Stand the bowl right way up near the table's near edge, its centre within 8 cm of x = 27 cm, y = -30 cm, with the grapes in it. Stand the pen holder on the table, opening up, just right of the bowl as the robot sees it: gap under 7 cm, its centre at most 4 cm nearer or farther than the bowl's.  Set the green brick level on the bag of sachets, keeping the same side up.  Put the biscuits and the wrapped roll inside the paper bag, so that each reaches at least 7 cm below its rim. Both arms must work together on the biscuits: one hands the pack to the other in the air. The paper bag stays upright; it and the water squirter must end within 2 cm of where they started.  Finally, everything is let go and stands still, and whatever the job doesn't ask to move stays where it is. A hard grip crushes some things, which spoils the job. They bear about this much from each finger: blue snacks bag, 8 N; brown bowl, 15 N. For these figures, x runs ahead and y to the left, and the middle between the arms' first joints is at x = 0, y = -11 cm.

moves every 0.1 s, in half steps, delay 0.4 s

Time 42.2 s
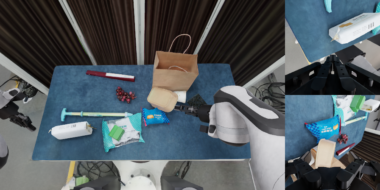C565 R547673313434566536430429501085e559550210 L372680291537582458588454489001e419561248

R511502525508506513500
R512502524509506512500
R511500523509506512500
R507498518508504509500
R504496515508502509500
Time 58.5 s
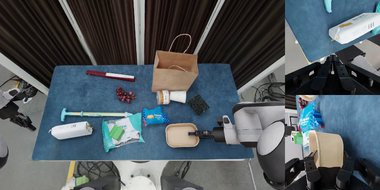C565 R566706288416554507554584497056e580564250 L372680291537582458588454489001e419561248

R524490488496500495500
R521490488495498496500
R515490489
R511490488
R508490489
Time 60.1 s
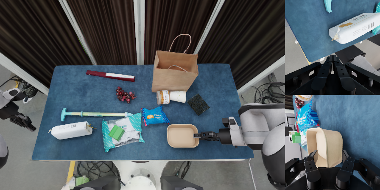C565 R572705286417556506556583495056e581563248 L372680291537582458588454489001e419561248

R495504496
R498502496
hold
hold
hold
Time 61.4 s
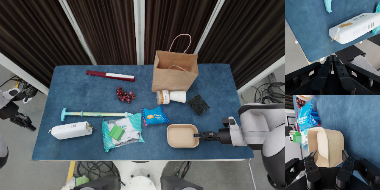C565 R572704286417556506556583495056e580562246 L372680291537582458588454489001e419561248

R485394504494510491524
R468410506489514487524
R437436511483520480520
R419460515479522472512
R433480510483518475500
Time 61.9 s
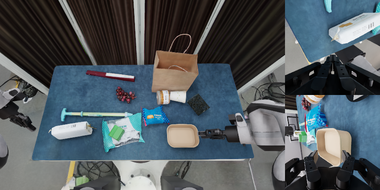C565 R574688287418557506557582493064e575555232 L372680291537582458588454489001e419561248

R426488513483520473500
R427492518481526471500
R443494517485524477500
R433492520483526475500
R428490524481528471500
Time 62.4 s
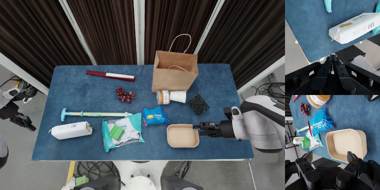C565 R563681289426567506565573479080e567551216 L372680291537582458588454489001e419561248

R442492522485524477500
R433492523485526474500
R429492525481528471500
R443494520485526477500
R436494523483526475500
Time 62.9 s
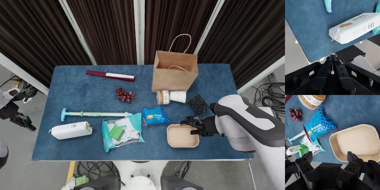C565 R548680293439579505571557460080e561550206 L372680291537582458588454489001e419561248

R432494525481528471500
R448496524483522475500
R439494529483524473500
R433494540482526474500
R446496537487522478500
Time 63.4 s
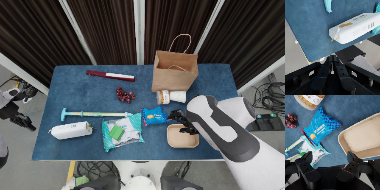C565 R537679295451587503571542444080e557550202 L372680291537582458588454489001e419561248

R437502545485526479500
R429508552484530478500
R442512549486524482500
R433516557486528482500
R428522564485532484500
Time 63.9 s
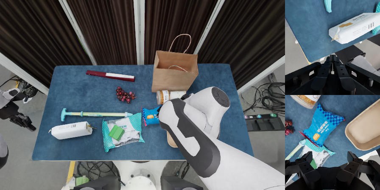C565 R525676298464593499568525431080e553550203 L372680291537582458588454489001e419561248

R440520558488528486500
R434524566489530487500
R431528573491536488500
R441526566494532491500
R434530573493534492500
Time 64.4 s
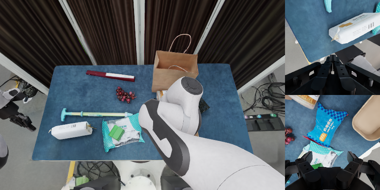C565 R514677304476597496557510418080e551550211 L372680291537582458588454489001e419561248

R432534579495538494500
R438532574496534495500
R432536579496536495500
R426538580496538495500
R428534574498534496500
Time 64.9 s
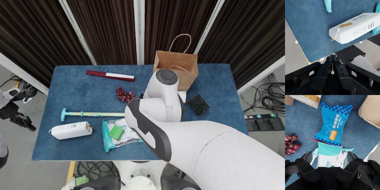C565 R505680312484599496540503408080e550552224 L372680291537582458588454489001e419561248

R425536579500536497500
R424540583499540494500
R433536577499536494500
R431540581498538496500
R432540579496538495500
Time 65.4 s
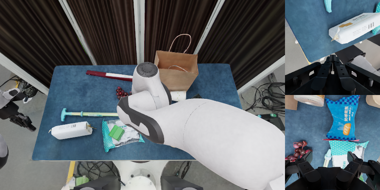C565 R495684321490599498519500402080e549556238 L372680291537582458588454489001e419561248

R440536575498536493500
R443532570498532493500
R448530564498528493500
R456526557496526495500
R462522552498522496500
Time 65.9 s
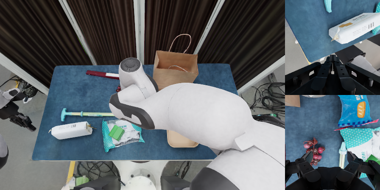C565 R485690332494600500496500400080e545563250 L372680291537582458588454489001e419561248

R468518546498518496500
R475516541498514496500
R476514537498512496500
R477514535500512497500
R477514535500512497500
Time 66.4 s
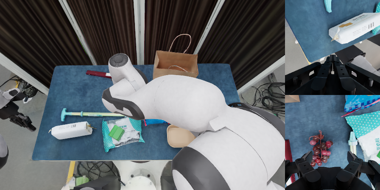C565 R478693339498600500481500402080e540569258 L372680291537582458588454489001e419561248

R478514533500512497500
R483512530500508497500
R487510525498506499500
R489508522
R493506520
